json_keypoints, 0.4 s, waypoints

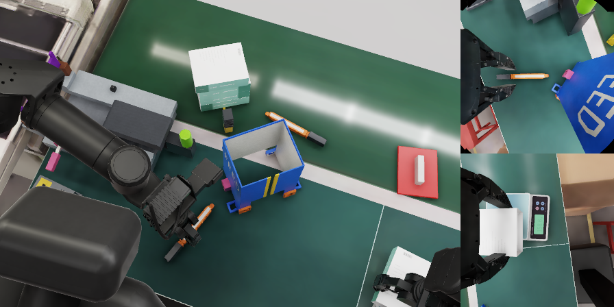R 242 -531 76, 1 0 -100, 14 99 0, 98. L 221 -46 59, -4 -6 -100, -34 -94 7, 41. Camera 51 -217 1200, 32 11 -94, 34 -94 0
{"right": {"points": [240.8, -531.2, 195.5, 233.6, -589.3, 75.4, 249.5, -472.8, 75.6]}, "left": {"points": [225.1, -38.7, 179.0, 210.5, -74.5, 61.4, 231.2, -17.5, 57.2]}}

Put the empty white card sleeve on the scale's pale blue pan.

{"right": {"points": [242.3, -538.8, 195.5, 232.4, -594.3, 75.5, 252.2, -483.2, 75.5]}, "left": {"points": [228.2, -44.6, 167.5, 218.1, -75.3, 47.9, 237.2, -17.2, 47.0]}}
